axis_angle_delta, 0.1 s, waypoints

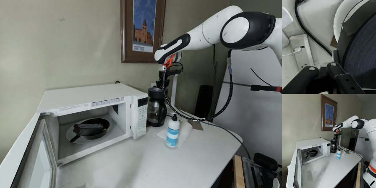R 631 -327 268, -2 -2 -100, 24 97 -3, 43. Camera 255 459 499, 58 -76 -29, -79 -61 4

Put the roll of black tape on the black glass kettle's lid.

position: -0.1 0.2 -2.2; rotation: 0.54 -0.62 0.57 2.0; gripper: 0.3
